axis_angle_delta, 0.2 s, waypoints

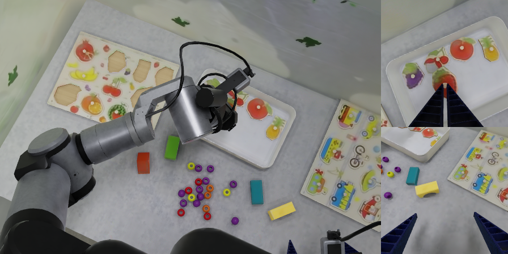R 255 -217 82, 61 36 -71, 51 -86 0, 103. L 472 92 67, 45 -22 -87, -45 -89 0, 7. Camera 124 33 1119, 24 11 -96, 41 -91 0

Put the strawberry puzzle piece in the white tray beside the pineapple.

right position: 0.0 0.1 0.0; rotation: 0.12 0.53 -0.84 0.1; gripper: 10.3
left position: -1.4 -8.9 -2.2; rotation: -0.09 0.03 1.00 2.9; gripper: 0.0
